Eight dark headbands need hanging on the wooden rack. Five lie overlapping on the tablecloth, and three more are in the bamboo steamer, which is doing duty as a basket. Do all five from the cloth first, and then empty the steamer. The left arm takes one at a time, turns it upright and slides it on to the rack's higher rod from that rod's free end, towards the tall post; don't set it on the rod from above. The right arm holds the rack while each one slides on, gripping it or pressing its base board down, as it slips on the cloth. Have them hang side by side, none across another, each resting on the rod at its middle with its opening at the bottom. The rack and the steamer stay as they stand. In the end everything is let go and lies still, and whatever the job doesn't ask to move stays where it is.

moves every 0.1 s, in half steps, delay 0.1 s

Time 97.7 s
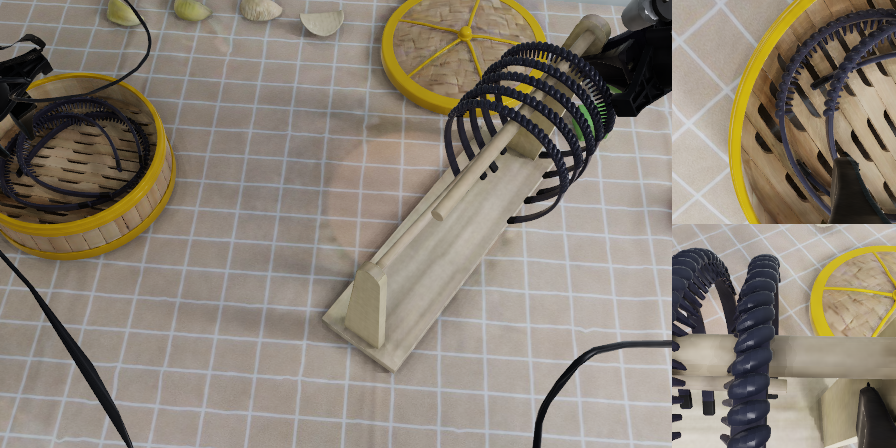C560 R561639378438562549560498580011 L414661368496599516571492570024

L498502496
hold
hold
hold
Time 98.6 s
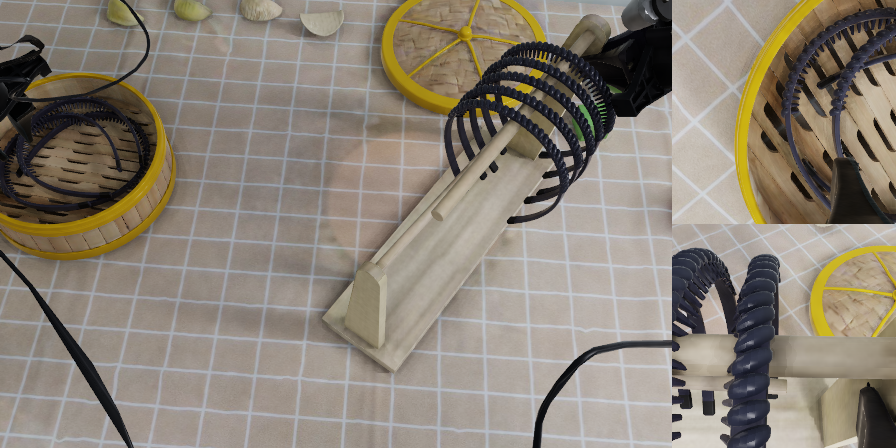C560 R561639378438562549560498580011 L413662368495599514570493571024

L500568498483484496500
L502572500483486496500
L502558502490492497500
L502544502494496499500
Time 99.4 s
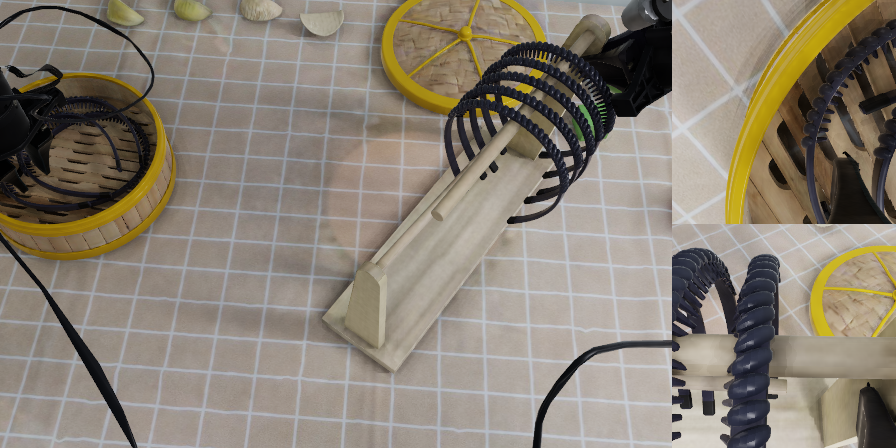C560 R561639378438562549560498580011 L413677367496600502563501577024

L504514500
L504512500
L504510500
L504510498
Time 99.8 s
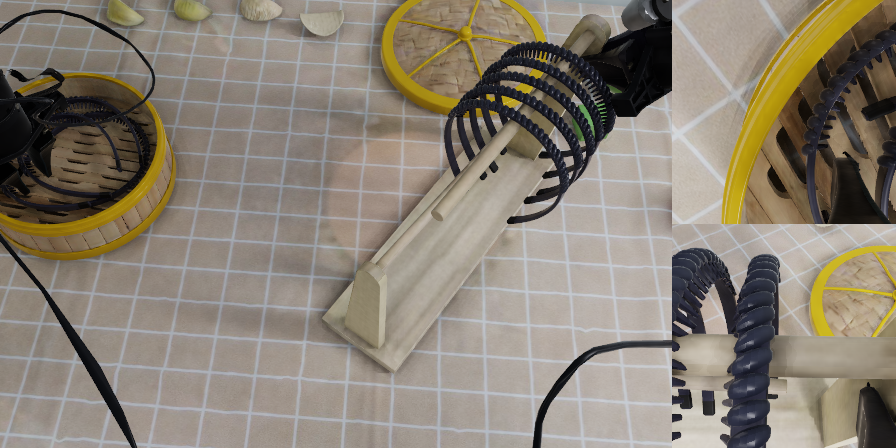C560 R561639378438562549560498580011 L413678368496600503563501578024

L504510498500502500476
L504508498500502500476
L504506500500502500490
L502506500
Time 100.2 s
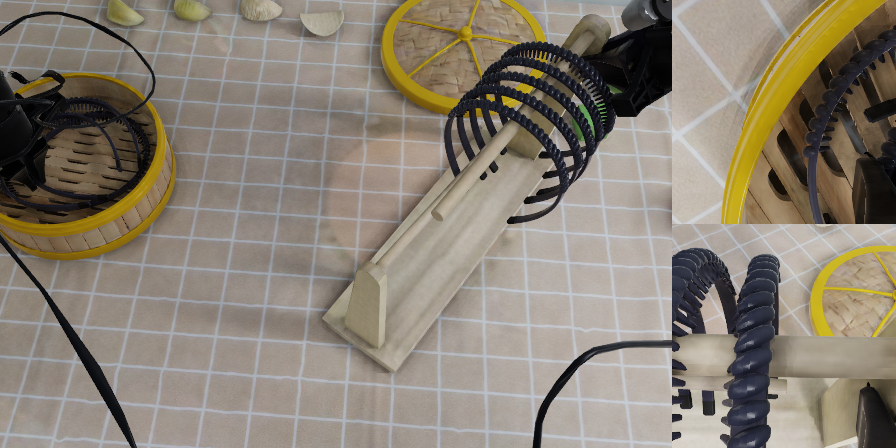C560 R561639378438562549560498580011 L413679367496600503563501578005

L502504498
L502504498
L502488498
L500472498502500500496
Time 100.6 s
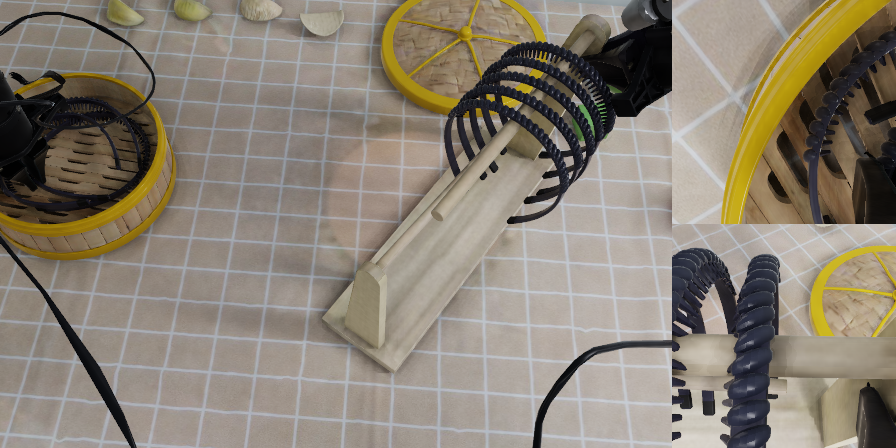C560 R561639378438562549560498580011 L413679367496600503563500578005

L500456498
L500438498504500500496
L502422500512500501496
L502412500518500502496
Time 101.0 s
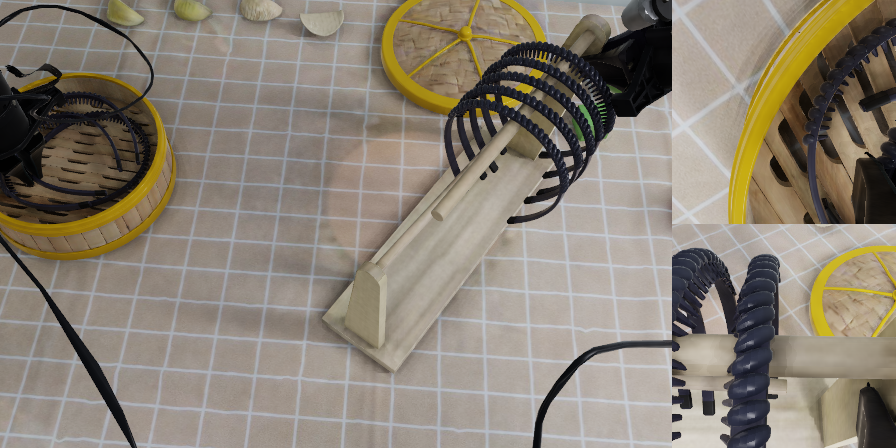C560 R561639378438562549560498580011 L413675367496600504563500578005

L502420500518500502496
L501436496512500501496
L501462494506500499496
L501478494
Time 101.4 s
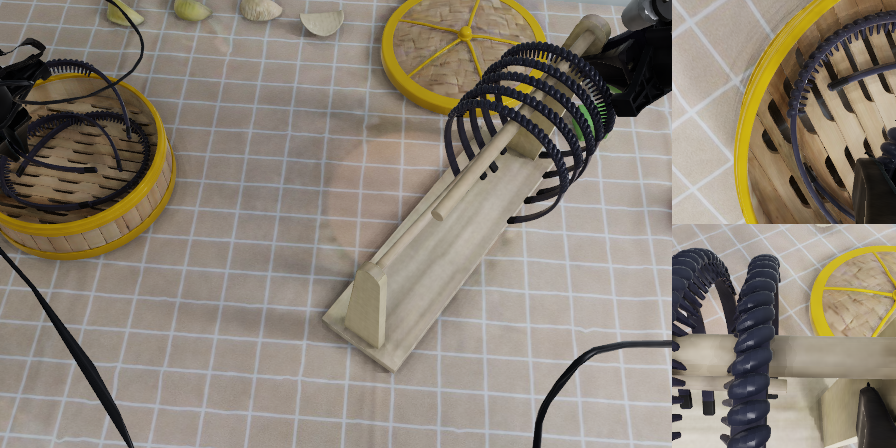C560 R561639378438562549560498580011 L413664367495599512563494577005

L501486496
L501488496
L501488496
L502490498
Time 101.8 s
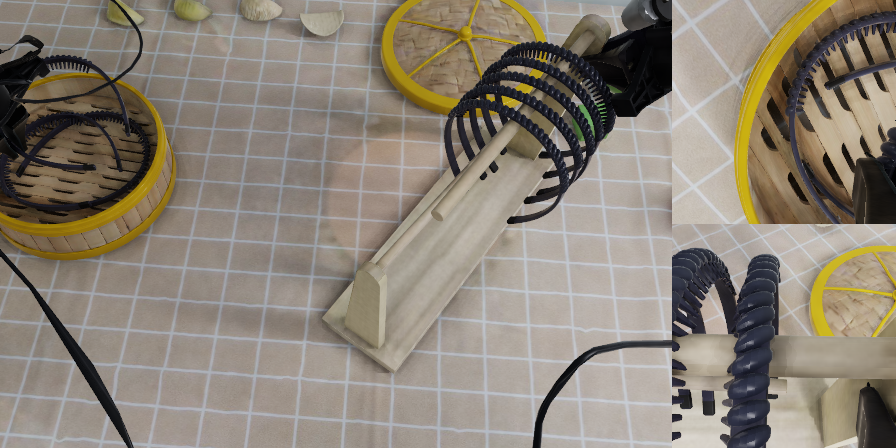C560 R561639378438562549560498580011 L413663367495599513563493577005

L500492500
L500494500
L500496502
L498496502
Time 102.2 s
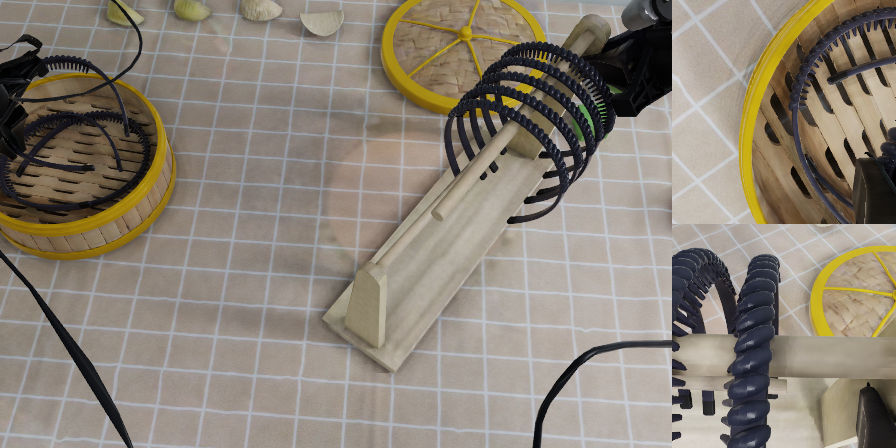C560 R561639378438562549560498580011 L413662367495599512563494577005

hold
hold
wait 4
L521492507508510501496
L540486513516518502496
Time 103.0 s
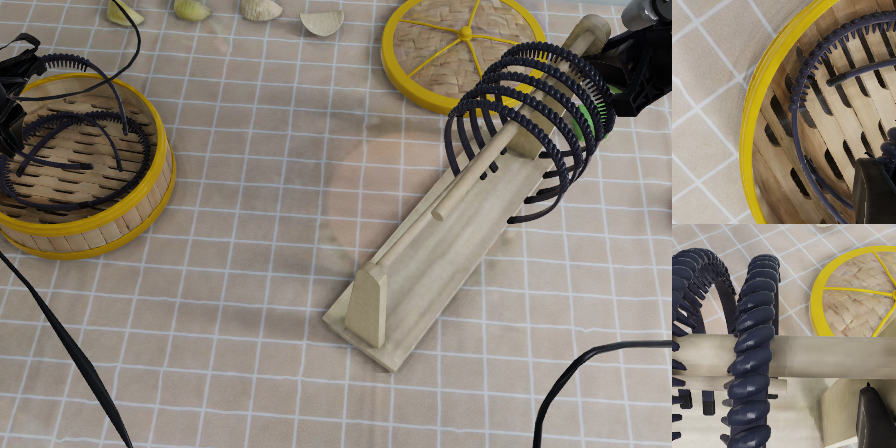C560 R561639378438562549560498580011 L413662367495599513563493577005

L559480517525528503496
L575478521531534504496
L579478521533536504496
L579476521533536506496
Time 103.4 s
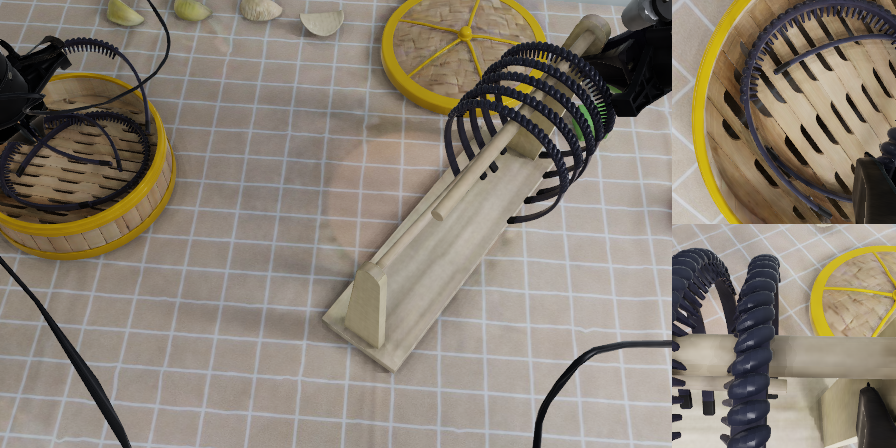C560 R561639378438562549560498580011 L421657369496596527574485565005

L579476517533536506496
L578476515533538506496
L576474511533538508496
L575472507535536508496
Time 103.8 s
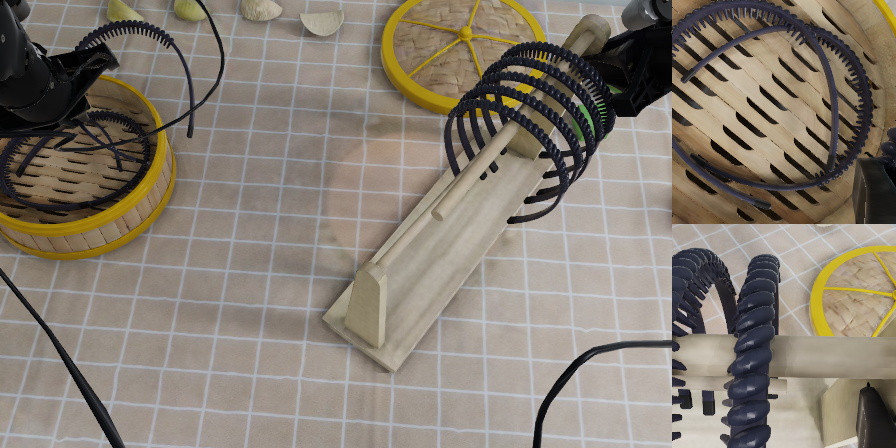C560 R561639378438562549560498580011 L433653371500590544586478545005

L577472501535536508496
L574470499535536508496
L574470493535536508496
L571468489537534508496
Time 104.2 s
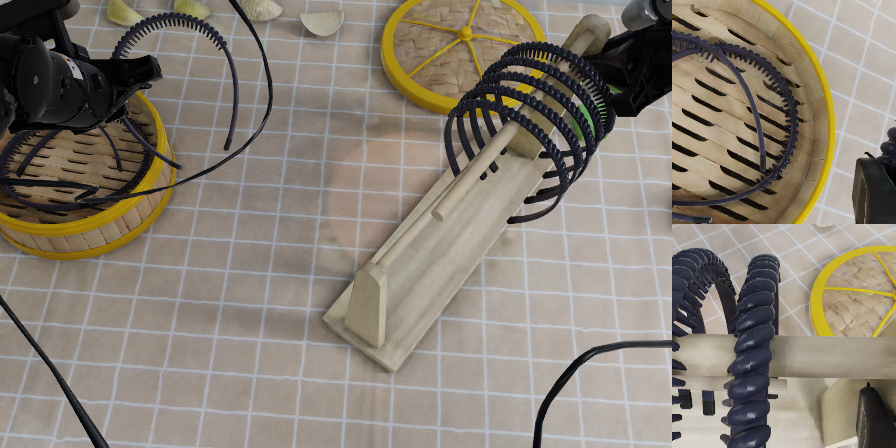C560 R561639378438562549560498580011 L445647371508580559594474522005

L572468481537534508496
L572466477539534507496
L571466471539534507496
L568464465539532507496
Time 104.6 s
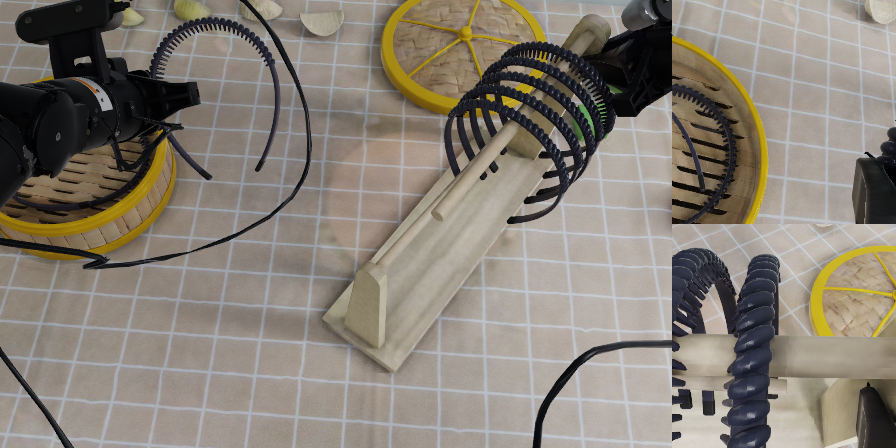C560 R561639378438562549560498580011 L456642368518567572597476499005

L568464459539532505496
L567464454541532505496
L566464450541532505496
L566464446541530503496
